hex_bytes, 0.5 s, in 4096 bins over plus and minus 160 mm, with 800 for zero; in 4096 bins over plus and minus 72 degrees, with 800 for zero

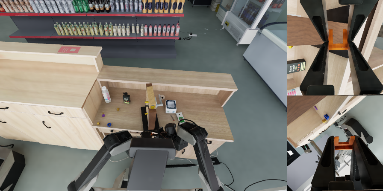R 68 901 413, -71 53 47, 16 76 -63, 24. L 51 896 403, 44 51 74, 15 77 -62, 24. Camera 1013, 0 76 65, 100 0 0

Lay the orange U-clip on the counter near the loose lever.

800800800800800800FFF800800800800800800CC4
